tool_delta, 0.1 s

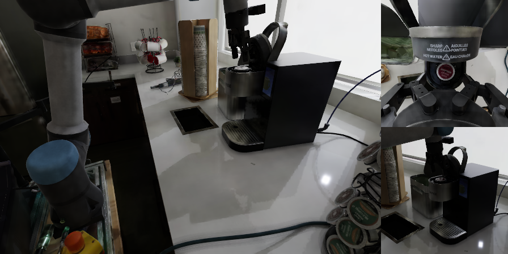R 177 138 723, 16 99 3, 16 0 -99, 85. Camera 469, -3 50 86, 100 5 0

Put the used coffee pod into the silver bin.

R502501505500500500485
